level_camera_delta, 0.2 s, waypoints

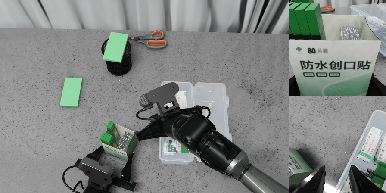R 20 732 306, -29 82 50, 90 5 44, 27. L -97 827 243, 37 21 90, 92 1 -38, 76. Camera 859, -2 89 45, 100 2 0

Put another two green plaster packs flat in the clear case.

R466489491510477506499 L500500500500500499498
